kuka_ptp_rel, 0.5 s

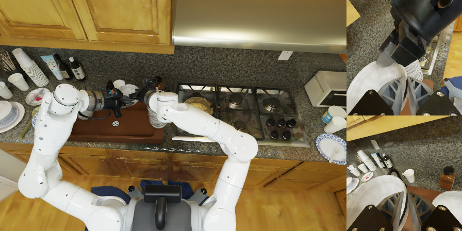R joints 30 -69 9 -88 157 24 -59, 534 141 420, 71 51 -49, 41 -86 -30, 4. L joints -35 -25 -11 -88 -43 52 -77, 468 160 415, 50 -62 -61, -87 -40 -30, 8. Camera -81 -24 1113, 56 -1 -83, 2 -100 2

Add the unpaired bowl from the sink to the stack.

R: PTP_REL {A1 -0.55, A2 2.20, A3 -0.01, A4 -0.79, A5 -0.42, A6 1.13, A7 0.75}
R: GRIP(0.0)
L: PTP_REL {A1 -8.24, A2 6.85, A3 5.69, A4 0.85, A5 -1.36, A6 -2.11, A7 -2.63}
L: GRIP(25.8)
